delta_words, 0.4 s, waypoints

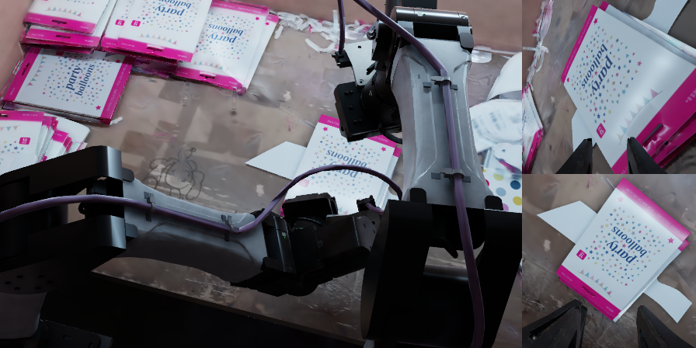R 134 647 422, -14 96 23, 96 8 27, 36. L 95 757 352, 28 60 75, 27 70 -66, 22. Camera 833, 0 88 47, 100 0 0

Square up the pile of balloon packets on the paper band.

R left 28 down 49 away 38 tipaway 2 ccw 20 tipright 1 open 22 L left 2 down 11 away 3 tipnear 5 ccw 10 tipright 20 close 15
